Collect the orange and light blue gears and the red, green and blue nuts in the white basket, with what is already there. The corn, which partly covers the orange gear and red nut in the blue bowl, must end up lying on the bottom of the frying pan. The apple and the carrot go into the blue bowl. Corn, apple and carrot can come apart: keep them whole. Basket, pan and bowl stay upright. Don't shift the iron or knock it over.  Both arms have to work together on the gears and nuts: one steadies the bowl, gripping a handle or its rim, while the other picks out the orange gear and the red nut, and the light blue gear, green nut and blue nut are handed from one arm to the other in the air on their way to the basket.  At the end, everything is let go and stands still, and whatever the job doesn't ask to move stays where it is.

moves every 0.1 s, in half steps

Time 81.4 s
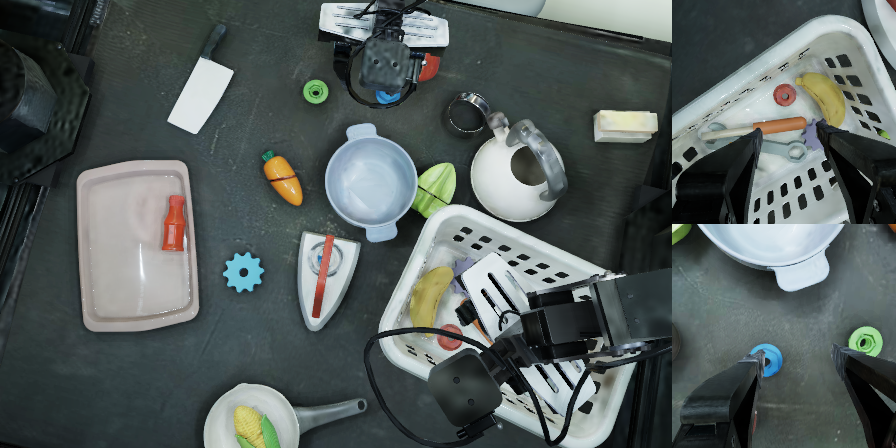C581 R520679323490593465401494513052 L545654240479597486445500583042

R541510530563524480500
R543496525553524480500
R540486522543518480500
R531484518528512486500
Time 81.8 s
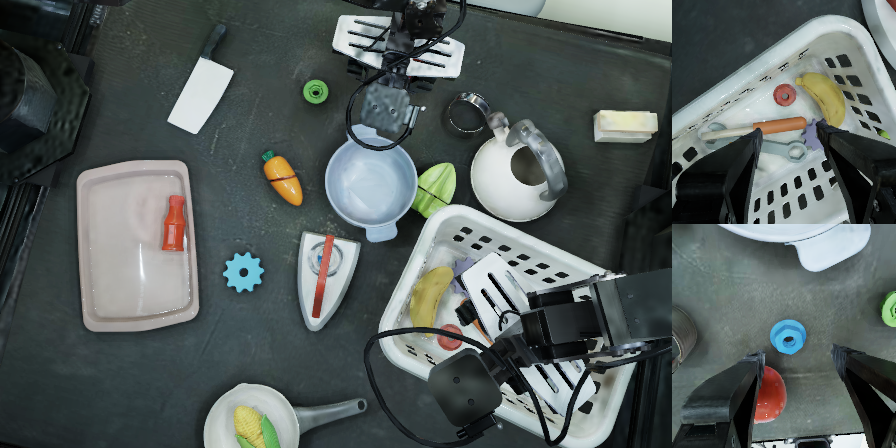C581 R526680326496600495403498525052 L545654240479597486445500583042

R519486512514506491500
R510486510507502494500
R506488509503500495500
R505490505
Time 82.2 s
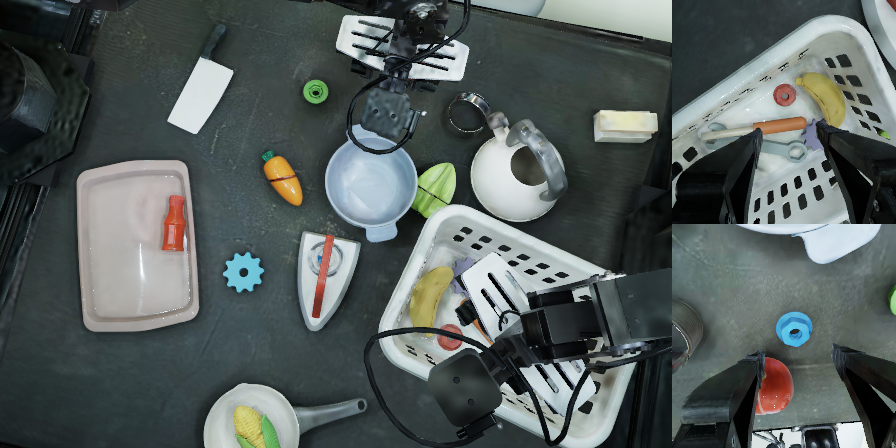C581 R527680327498600499404498527052 L545654240479597486445500583042

R506488507
R503490503
R501492506
R501496504
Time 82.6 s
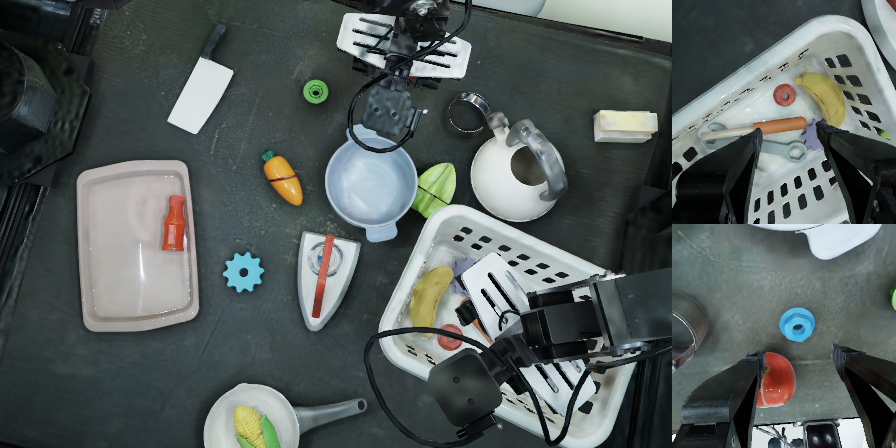C581 R528679327500600499404500527052 L545654240479597486445500583042

hold
hold
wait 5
R498506498500490500495
R495512497500482500495
